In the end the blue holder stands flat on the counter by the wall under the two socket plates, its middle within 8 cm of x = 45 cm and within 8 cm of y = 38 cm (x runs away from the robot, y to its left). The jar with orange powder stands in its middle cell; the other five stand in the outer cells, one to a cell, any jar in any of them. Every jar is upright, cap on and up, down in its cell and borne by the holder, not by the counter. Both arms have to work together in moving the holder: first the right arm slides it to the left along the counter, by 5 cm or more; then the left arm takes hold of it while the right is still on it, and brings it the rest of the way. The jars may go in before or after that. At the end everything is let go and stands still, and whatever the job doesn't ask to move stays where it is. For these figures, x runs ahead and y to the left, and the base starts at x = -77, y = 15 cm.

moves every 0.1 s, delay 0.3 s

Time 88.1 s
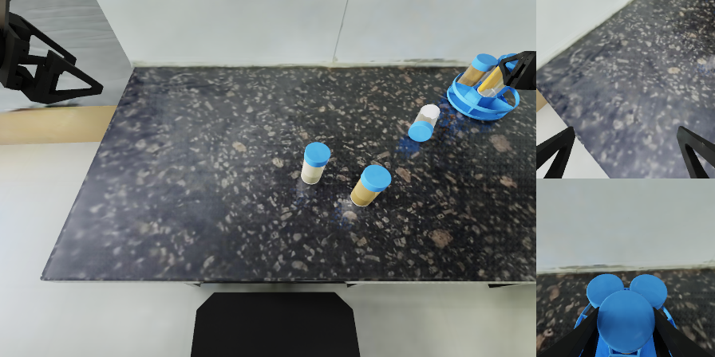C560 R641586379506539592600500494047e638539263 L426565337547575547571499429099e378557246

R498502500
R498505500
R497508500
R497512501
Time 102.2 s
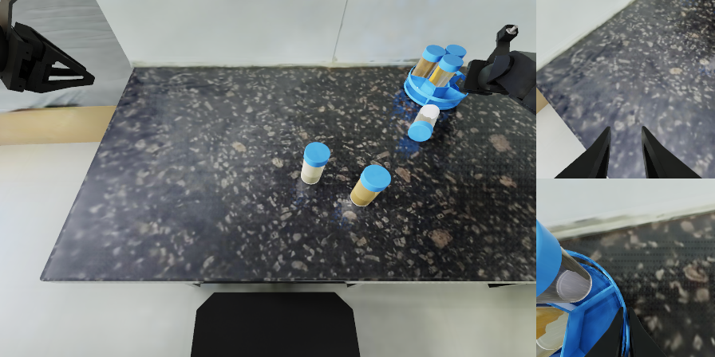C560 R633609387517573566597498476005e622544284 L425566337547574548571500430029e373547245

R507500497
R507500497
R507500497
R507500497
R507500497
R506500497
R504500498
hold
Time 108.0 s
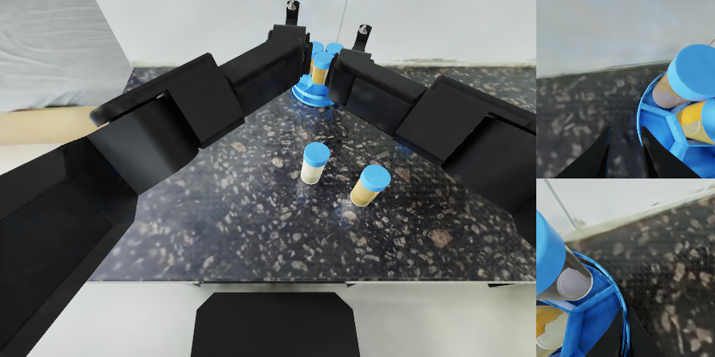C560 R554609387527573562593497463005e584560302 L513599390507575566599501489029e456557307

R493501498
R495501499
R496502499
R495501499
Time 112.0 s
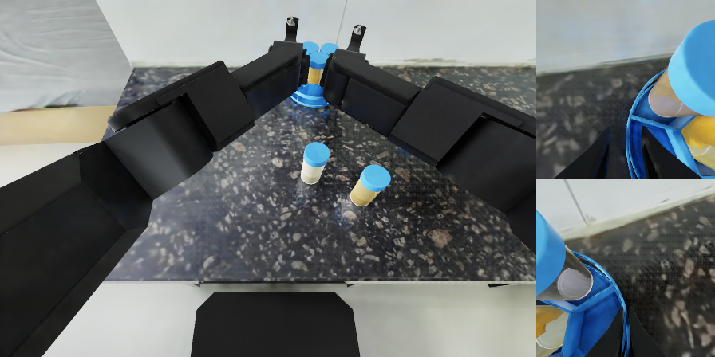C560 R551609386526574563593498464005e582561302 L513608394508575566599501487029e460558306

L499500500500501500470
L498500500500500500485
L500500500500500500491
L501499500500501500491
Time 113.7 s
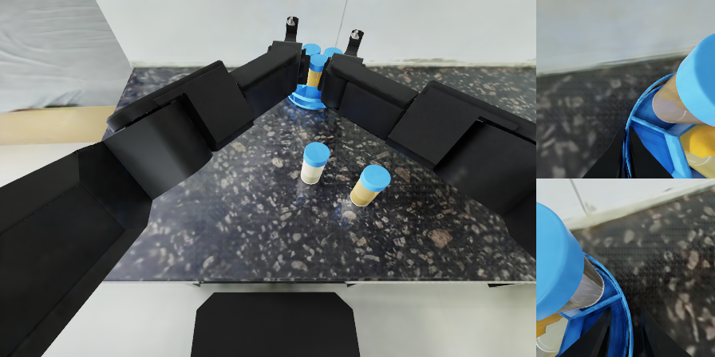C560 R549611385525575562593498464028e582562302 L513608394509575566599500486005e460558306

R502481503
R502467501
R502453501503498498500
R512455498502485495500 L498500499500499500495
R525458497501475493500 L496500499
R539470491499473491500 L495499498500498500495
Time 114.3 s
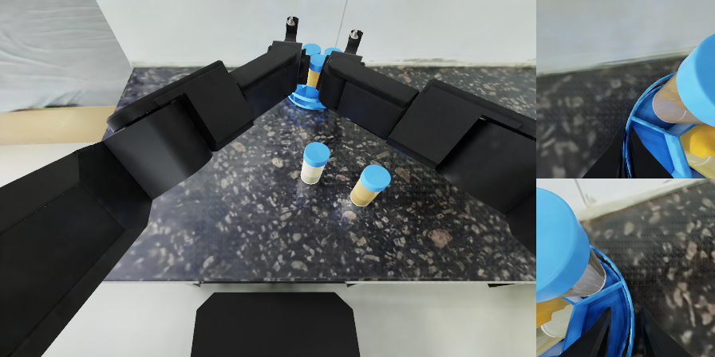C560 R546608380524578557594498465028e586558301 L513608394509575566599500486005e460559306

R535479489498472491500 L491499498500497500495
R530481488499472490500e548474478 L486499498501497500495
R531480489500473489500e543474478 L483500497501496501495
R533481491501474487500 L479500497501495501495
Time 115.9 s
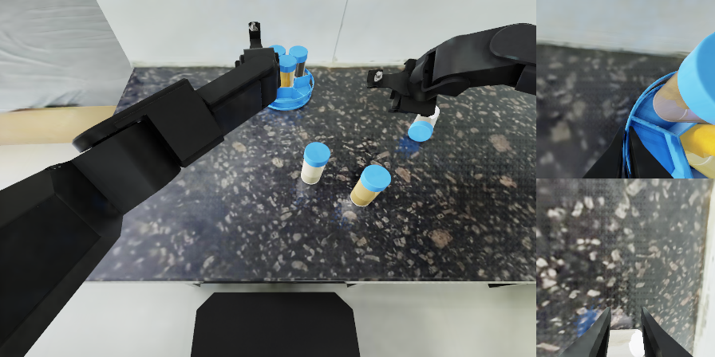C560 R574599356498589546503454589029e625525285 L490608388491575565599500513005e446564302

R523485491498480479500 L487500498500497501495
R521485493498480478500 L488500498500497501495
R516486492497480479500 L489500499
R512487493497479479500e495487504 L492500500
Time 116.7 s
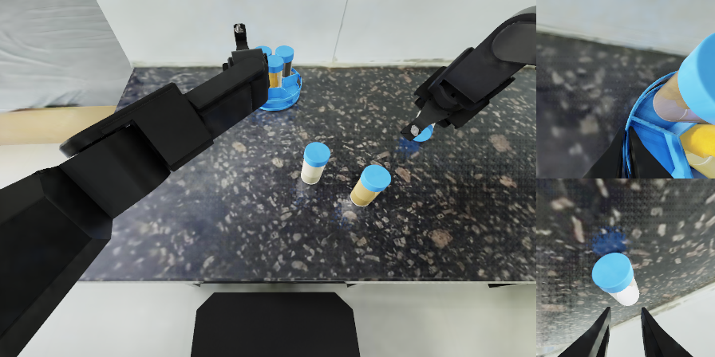C560 R589597346528586543429488569029e623514287 L484608386487575565598500520005e443565301

R503499502501495496500 L494500500
R503501503501498498500 L495500501
R501501505 L497500501
R502500506
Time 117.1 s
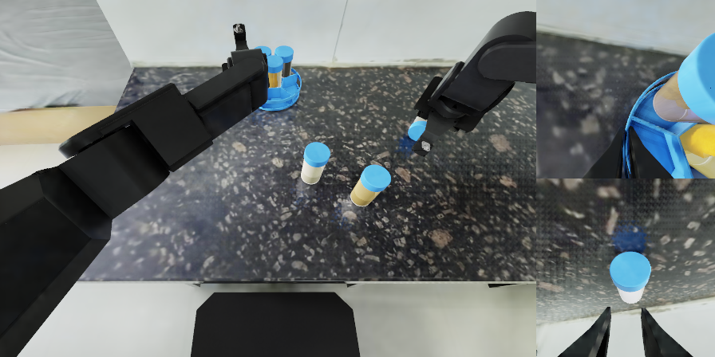C560 R591598344533583544420500560029e621512289 L484608386487575565598500520005e442565301

R504500504
R505496505
R505494505
R504493505
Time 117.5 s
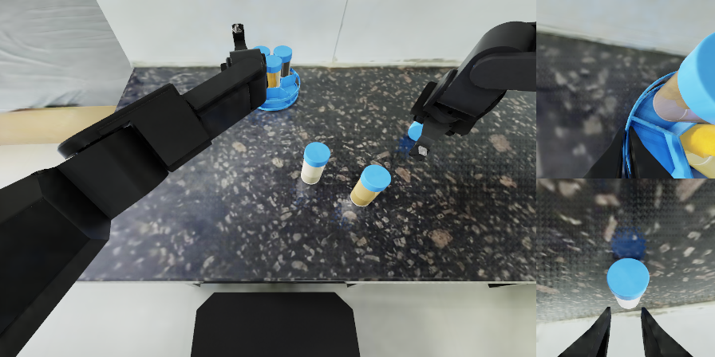C560 R590600344532583545419500558029e620513290 L483608386487575565598500520005e442565301

R504493505
R504493505
R504493505
R504493505
R504494504
R503494504
R504494505
R504493504
R504493505
R504494504
R503494504
R504494504
R503493504
R504493504
R503493504
R503493504
R503494504
R503494504
R503493504
R503493504
R503494504
R503496503
R503496503
R503496503
R503496502
R503495503
R503495503
R503495503
R503496503
R503496503
R502497502
R503497502
R502497501
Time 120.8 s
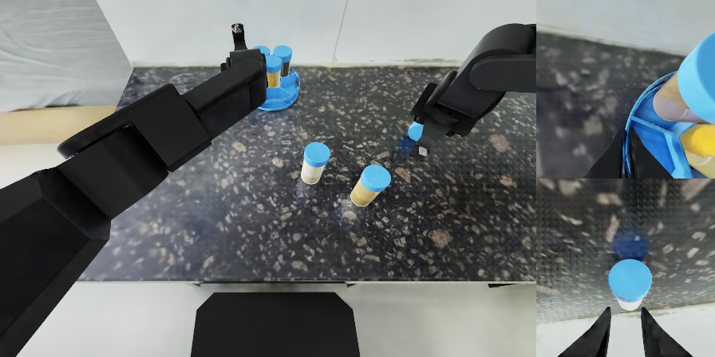C560 R590600345532583545419500558029e620513290 L483608386486575565598500520005e442565301

R503497502
R502497501
R502497501
R502497501
R502497501
R502497501
R502497501
R502498501
R501499501
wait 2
R502501501500500500540
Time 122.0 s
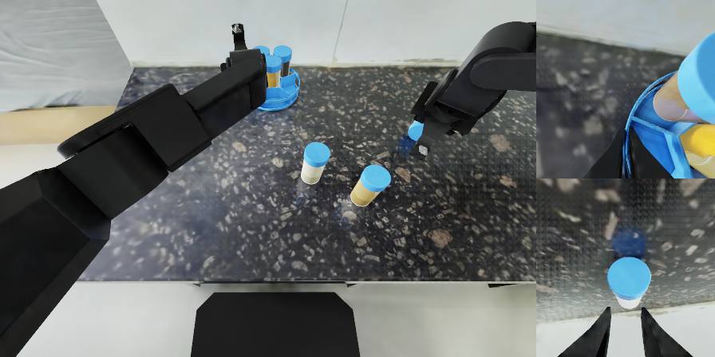C560 R590600345532583545419500558029e620513290 L483608386486575565598501520005e442565301

R502504502500500500540
R503510503500499499536
R503515504500499499517
R502519503499499500507
R499524501
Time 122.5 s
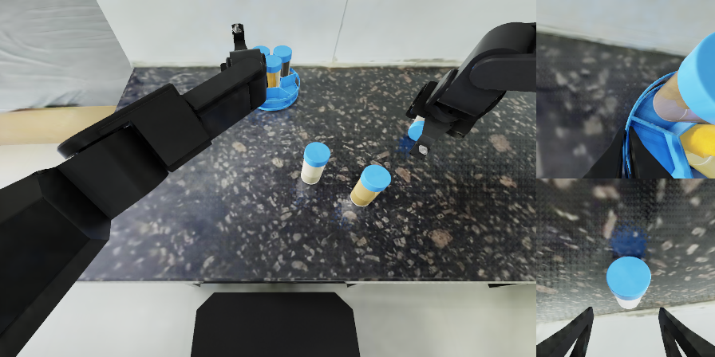C560 R591600347532582547418499558073e620513291 L483608386486575565598501520005e442565301

R499521499
R499517499
R498512500
R498511499
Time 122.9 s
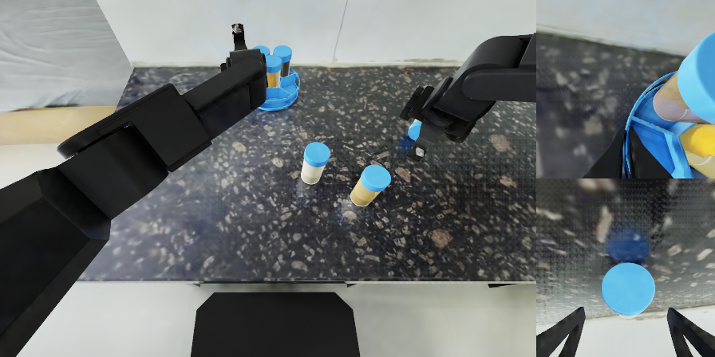C560 R593606348532582547418499558079e619515292 L483608386486575565598501520005e442565301

R497509499
R497508498
R497506499e500508500
R497505498e500508500
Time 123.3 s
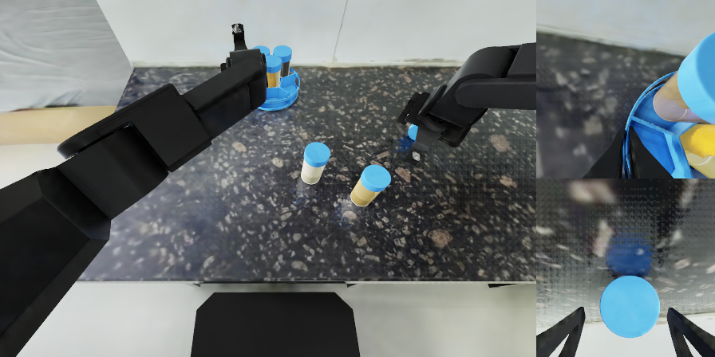C560 R593609349532582547418499558079e618518292 L483608386486575565598501520005e442565301

R495504498
R496501500
R496500501
R496501500
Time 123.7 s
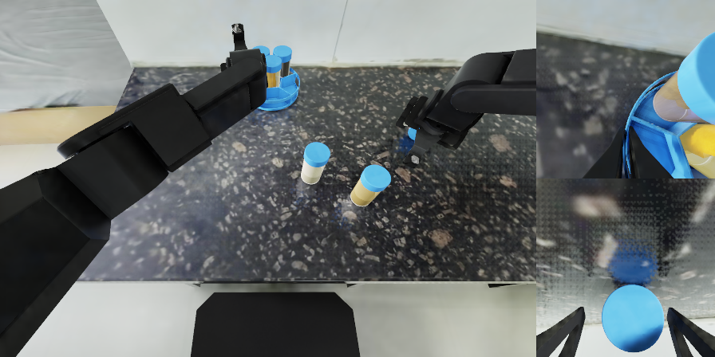C560 R593610348533582546418500557079e618519292 L483608386486575565598501520005e442565301

R496501500
R496501500
R496501500
R496501500
R497501500
R498501500
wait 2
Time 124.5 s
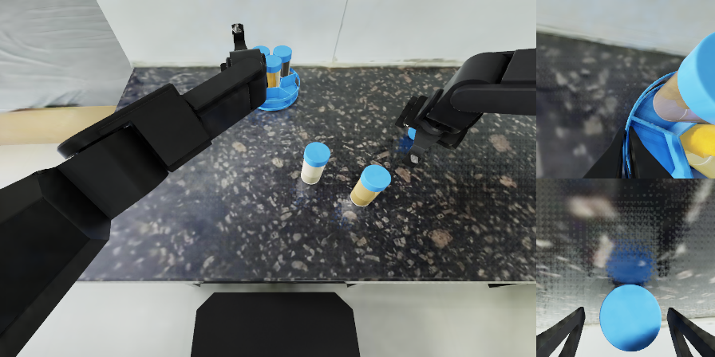C560 R593610348532583546418500557079e618519292 L483608386486575565598501520005e442565301

R498500500
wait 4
R498501500
R498501499
R499502499
R499502499
hold
hold
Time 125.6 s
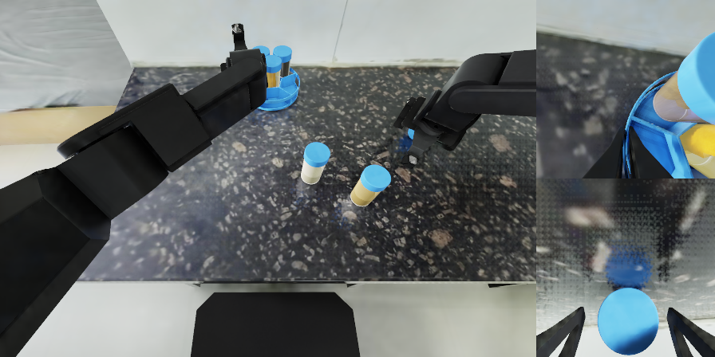C560 R592611348532583546418500557079e618520293 L483608386486575565598501520005e442565301

hold
hold
R500499500500500500460 L500500500500500500525
R500499500500500500460 L500500500500500500525
R499499500500500500460 L500500499500500500519
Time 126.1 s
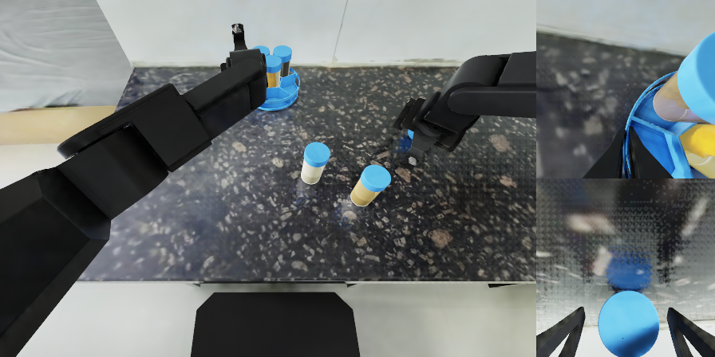C560 R592611348532583546418500557079e618520293 L483608386486575565598501520005e442565301

R500499500500500500460
R499499500500500500460
R500499500500500500460
hold
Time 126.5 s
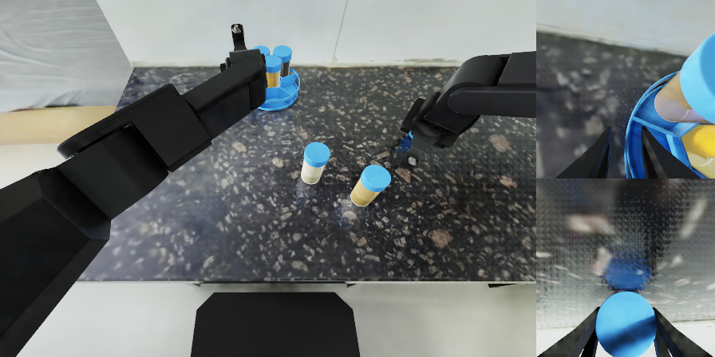C560 R592611348532583546418500557047e618520293 L483608386486575565598501520029e442565301

L502494499
L502489498
L504475496
L506463495
L505453483503513499500
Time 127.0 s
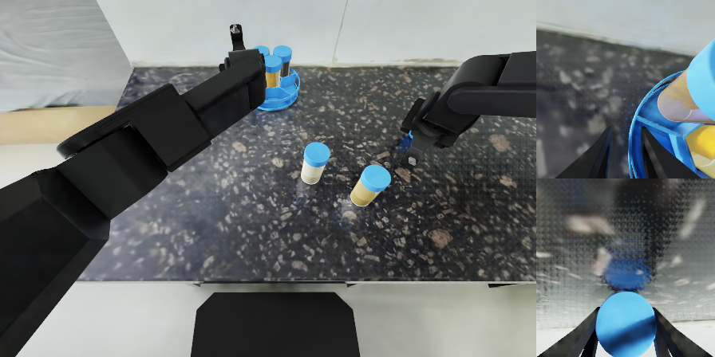C560 R592611348532583546418500557047e618520293 L482608385485576563598501522029e440564301

L505453467501523499500
R500495500 L497463453500528500500
R500492500 L500466449500532500500
R498481501500502502490 L505469444499533499500
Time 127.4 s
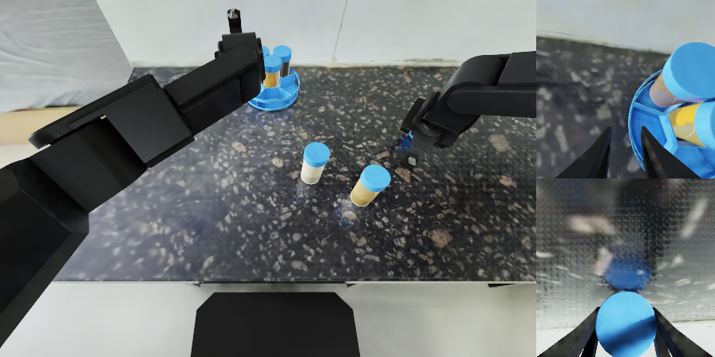C560 R592611348532583546418500557047e618520293 L481596377493578563600501509029e430560300

R495469503500503504490 L502472442498532500500e450491470
R481465514502509513490 L500473442498532500500e455490469
R472472517500516521490 L498475443497530498500
R470477523500520523490 L496478451498525500500
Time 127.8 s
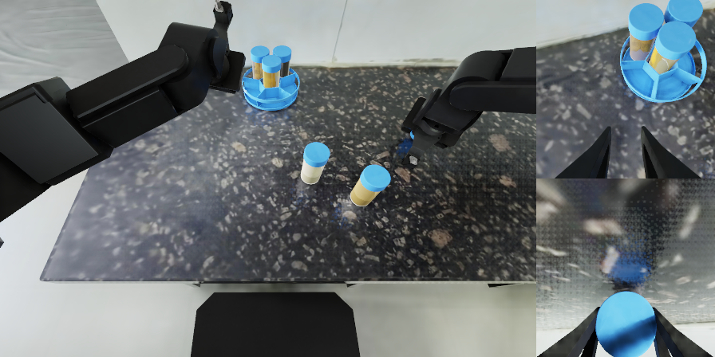C560 R590607347532584543419500559047e618518292 L479586357519580557593504464029e406554290

R468479527499522524490 L497480460499521500500
R462481527499521525490 L501485469499517499500
R464483525499522525490e493514506 L499487478500512499500
R467483525498522525490e494515505 L500495488500506499500
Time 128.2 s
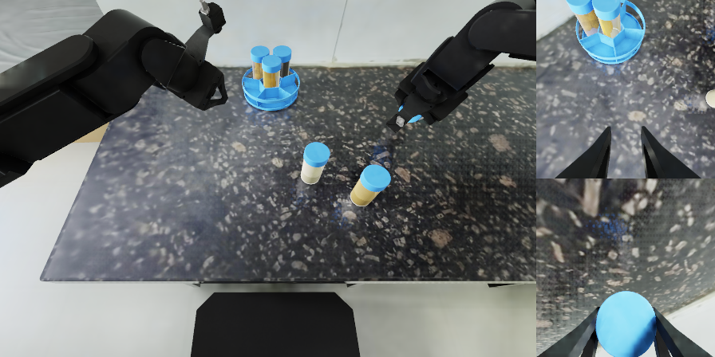C560 R575596353510593535441478577047e618517292 L478579337539583541573500432029e392549280

R465484524497522526490 L502502495
R465483525498522524490 L504503497
R464484523498522524490 L503502496
R464485521497521525490 L503501496
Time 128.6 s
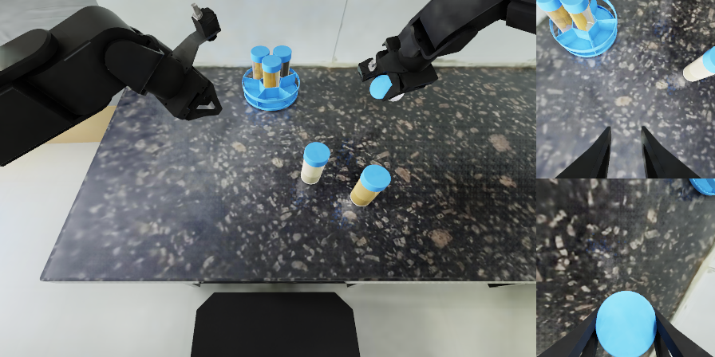C560 R558588361483593531479466592047e615521295 L477577332543582537566500425029e388546276

R464486520497520525490 L503501496
R463485520497520525490 L503501496
R461485519497520526490 L503501496
R460485519497520526490e485532504 L503501496
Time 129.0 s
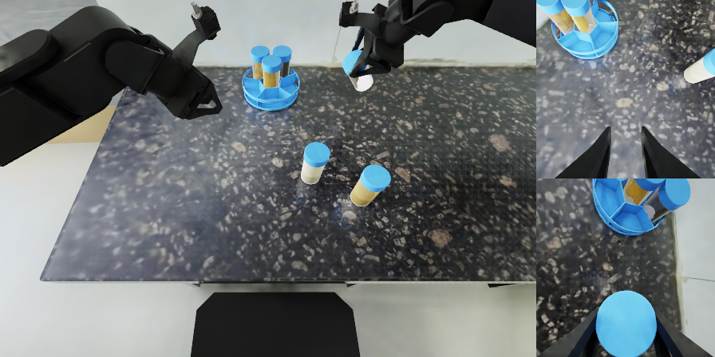C560 R542580371460584537522469593047e611527297 L477577333543582538566500425029e388546276

R458484517497519526490e482534505 L502501497
R461487513497515523490
R466488508499511518490
R479499505499507512490
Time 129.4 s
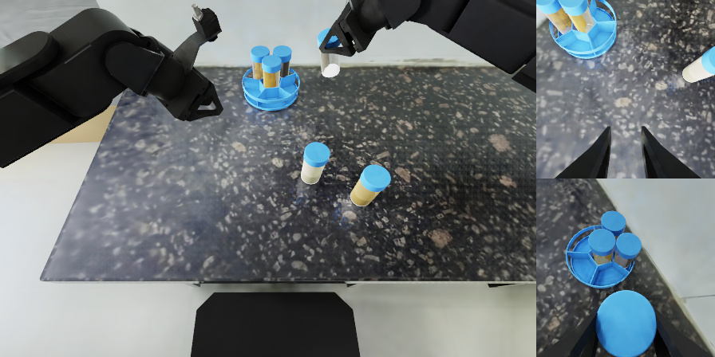C560 R527573380446567550559489580047e607537299 L477577332543582537566500425029e388547276

R487511500499503507490
R496517500499502503490
R499515500
R502510501
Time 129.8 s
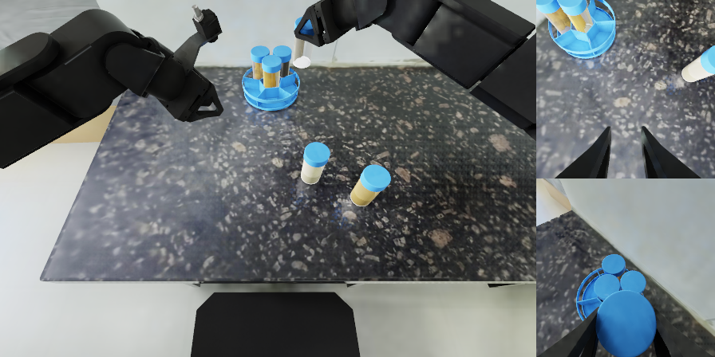C560 R517572383440557556569501573047e601544301 L477577332543582537566500425029e388547276

R501509501
R501508500
R501506500
R500505500
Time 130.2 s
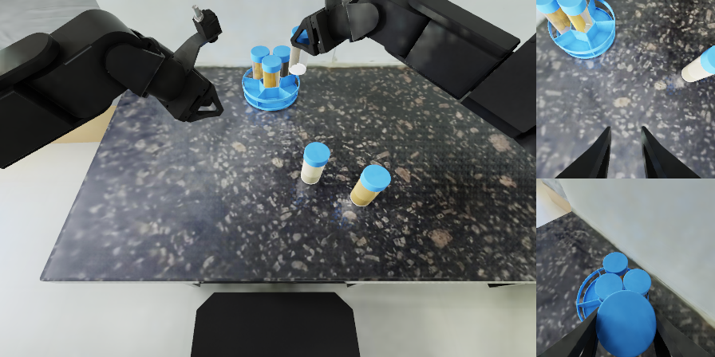C560 R517575383439556556569503572047e600547300 L477577332543582537566500425029e388547276

R500505500
R500505500
R500504500
R500505499
R500503499
R500502500
hold
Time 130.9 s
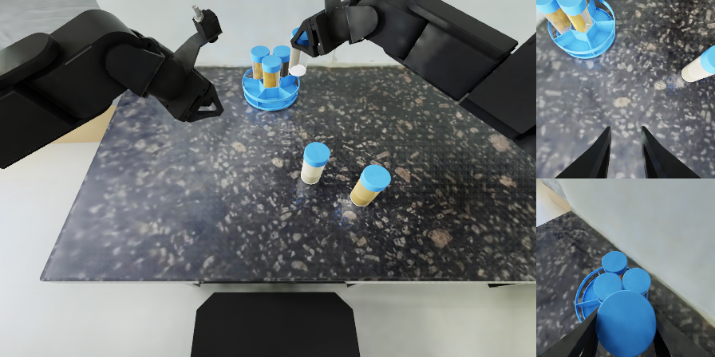C560 R517576383439556556569503572047e600547300 L477577332543582537566500425029e388547276

hold
R498502502
R495504503
R493510505
R493515505500499501490
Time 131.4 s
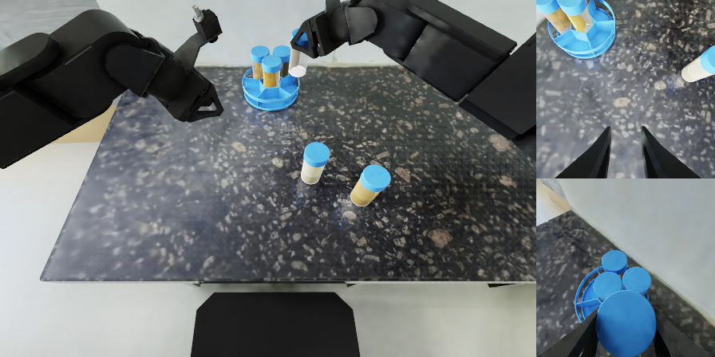C560 R517577383439556556569503572047e599547300 L477577332543582537566500425029e388547276

R497518503
R502520501
R502515500
R501511499
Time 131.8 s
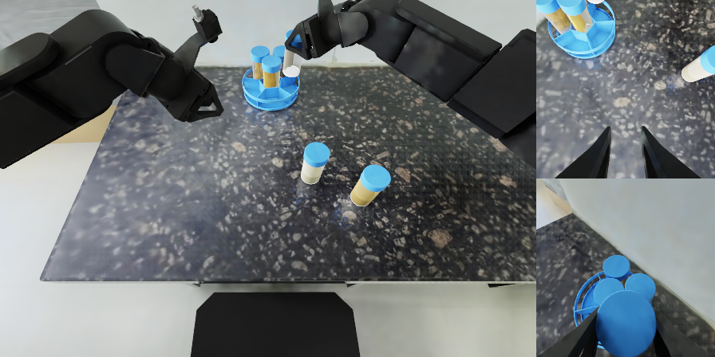C560 R514580385438555556568503573047e597548301 L477577332543582537566500425029e388547276

R500507499
R500507499
R500506499
R499505498
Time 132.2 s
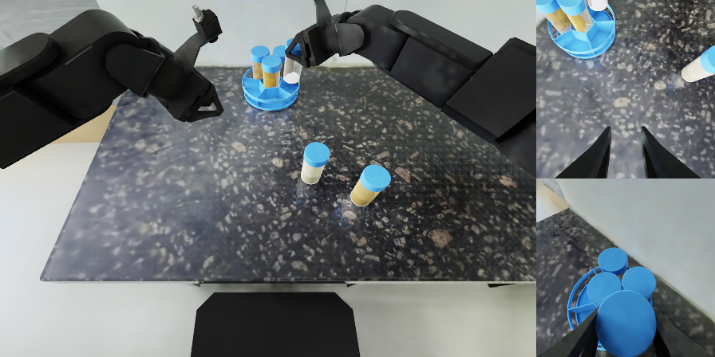C560 R514583385438555556569504573047e596550301 L477577332543582537566500425029e388547276

R499503498
R499503498
R499503498
R499502498
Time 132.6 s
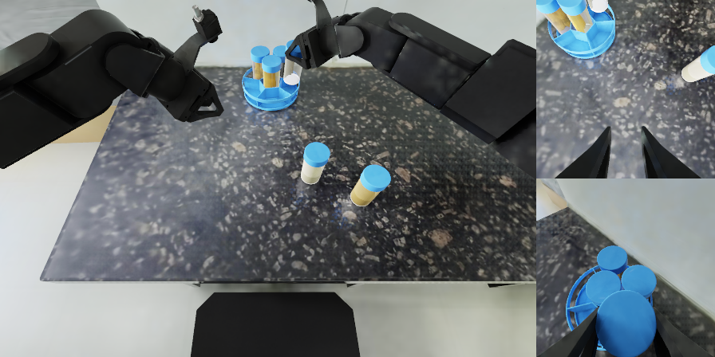C560 R515584385438555556569504572047e596550301 L477577332543582537566500425029e388547276

R499503498
R500502499
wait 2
R500498499
R500494499
R498489499
R497485499
R496492498
R497499500
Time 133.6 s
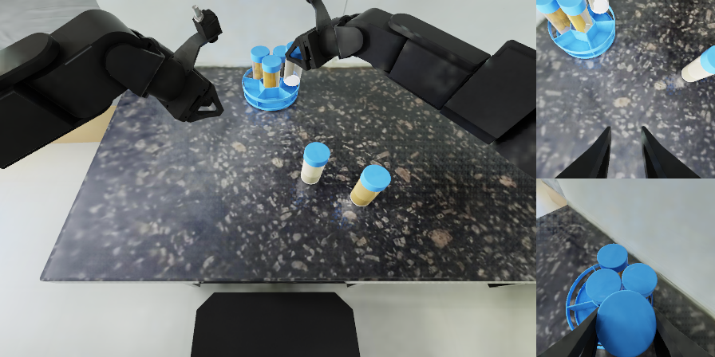C560 R515585385439557556569503572047e596550301 L477577332543582537566500425029e388547276

R500503501
R499505500
R500504501
R501505500
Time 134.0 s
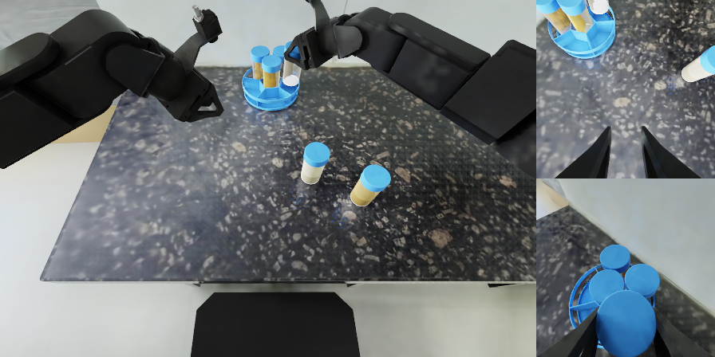C560 R514584385438556556569504573047e596550301 L477577332543582537566500425029e388547276

R501504500
R500503500
hold
hold
